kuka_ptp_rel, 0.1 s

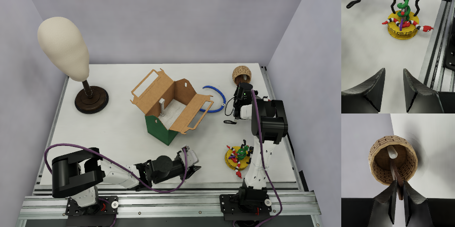R joints -5 126 64 39 23 99, 567 -384 63, 82 -45 -35, -31 17 -93, 11. L joints -75 94 32 50 -7 -1, 136 -113 109, 37 -90 -21, -93 -38 -1, 30. Camera -154 3 952, 53 -1 -85, -1 -100 1

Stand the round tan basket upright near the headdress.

R: PTP_REL {A1 0.10, A2 -1.53, A3 0.09, A4 -1.74, A5 0.07, A6 0.03}
R: GRIP(0.0)
L: GRIP(30.2)
